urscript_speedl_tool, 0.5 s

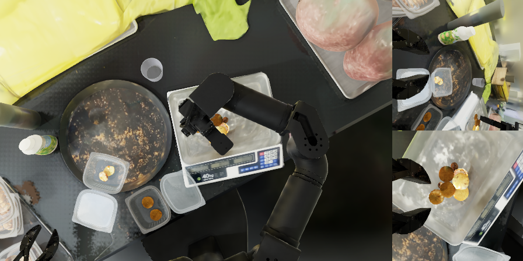R -2 1241 86, 0 100 -1, -71 0 -71, 52. L -457 1180 -248, 22 57 79, 96 0 -27, 43. Camera 1396, 0 100 5, 100 0 0

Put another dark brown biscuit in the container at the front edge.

speedl(in_tool([-0.002, 0.001, 0.072, 0.00, 0.00, 0.00]), a=5) # right
rq_move(129) # right
speedl(in_tool([0.000, 0.000, 0.000, 0.00, 0.00, 0.00]), a=5) # left
rq_move(149) # left
